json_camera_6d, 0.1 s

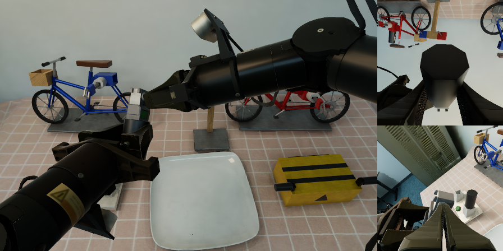R -50 -40 354, -91 18 37, 33 -23 92, 0. L -81 13 355, 36 -42 83, -93 -11 35, 36. Camera 541, -2 -70 -72
{"right": {"position": [-0.050, -0.040, 0.354], "rotation": [-0.248, -0.957, -0.149, 0.332, -0.229, 0.915], "gripper": 0.000}, "left": {"position": [-0.081, 0.013, 0.355], "rotation": [0.056, 0.900, 0.432, -0.930, -0.110, 0.351], "gripper": 0.036}}

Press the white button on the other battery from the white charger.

{"right": {"position": [-0.057, -0.041, 0.357], "rotation": [-0.253, -0.956, -0.148, 0.332, -0.229, 0.915], "gripper": 0.000}, "left": {"position": [-0.078, 0.014, 0.354], "rotation": [0.057, 0.900, 0.432, -0.932, -0.107, 0.346], "gripper": 0.000}}
